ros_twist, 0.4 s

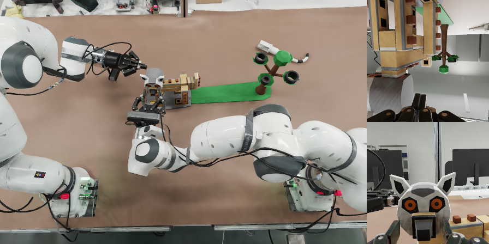R 354 154 196, 99 -11 -3, -11 -99 0, 58. L 486 196 203, -22 -98 -1, 98 -22 0, 1. Camera -94 18 1032, 35 1 -94, -1 -100 -1

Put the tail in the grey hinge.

right_twist: {linear: {x: -0.049, y: 0.003, z: 0.004}, angular: {x: -0.01, y: 0.00, z: 0.00}}
right_gripper: {position: 0.058}
left_twist: {linear: {x: 0.000, y: 0.000, z: 0.000}, angular: {x: 0.00, y: 0.00, z: 0.00}}
left_gripper: {position: 0.000}
